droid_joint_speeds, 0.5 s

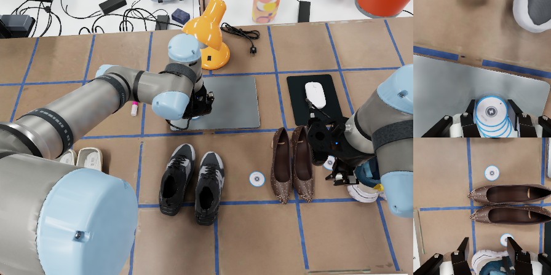R joints 84 -108 124 -106 -90 -93, 356 -273 201, 0 0 -100, 100 -3 0, 57. L joints -106 -126 -89 -55 90 -208, 612 61 29, -1 0 -100, -20 98 0, 49. Camera 161 -1 815, 42 3 -91, -2 -100 -4

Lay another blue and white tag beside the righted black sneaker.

[0.00, 0.00, 0.00, 0.00, 0.00, 0.00, 0.35, 0.02, 0.10, -0.01, -0.09, 0.00, 0.02, 0.46]
